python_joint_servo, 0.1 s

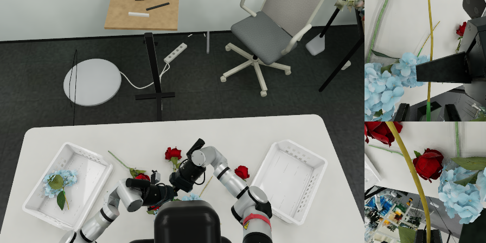R joints -63 -27 38 -66 -89 86 -38, 321 12 198, -40 57 -72, -37 -82 -44, 2. L joints -31 39 -26 -121 60 72 27, 285 29 227, 9 -64 -76, 21 -73 65, 36. Camera 44 -10 1417, 46 -2 -89, -4 -100 0
right.servo_j([-1.102, -0.474, 0.662, -1.148, -1.549, 1.495, -0.669])
right.gripper.move(0.002)
left.servo_j([-0.542, 0.675, -0.460, -2.104, 1.054, 1.252, 0.470])
left.gripper.move(0.036)

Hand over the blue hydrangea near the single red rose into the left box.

right.gripper.move(0.000)
left.servo_j([-0.547, 0.664, -0.470, -2.089, 1.044, 1.245, 0.476])
